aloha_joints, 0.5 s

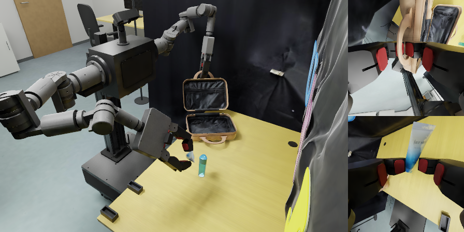R joints 3 34 6 -95 103 53 32, 560 -204 241, 45 57 -69, 22 -82 -53, 9. L joints -157 12 139 -119 -116 95 -59, 234 523 245, 6 -27 -96, 54 -80 25, 2. Camera 933 -889 978, -46 68 -56, 83 56 0
[-2.733, 0.203, 2.425, -2.080, -2.025, 1.653, -1.024, 0.02, 0.054, 0.590, 0.113, -1.666, 1.801, 0.930, 0.554, 0.08]

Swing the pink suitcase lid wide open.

[-2.740, 0.241, 2.462, -2.083, -2.026, 1.631, -0.992, 0.03, 0.053, 0.587, 0.110, -1.669, 1.795, 0.929, 0.556, 0.00]
